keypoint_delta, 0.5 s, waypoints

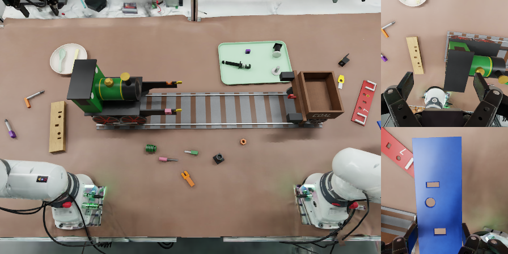R 802 801 312, -28 96 -1, 26 7 -96, 64. L -477 545 589, -3 100 -3, 99 3 11, 85. Camera 1039, -1 94 35, 100 1 0

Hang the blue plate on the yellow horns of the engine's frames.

R346394533444468457439479544
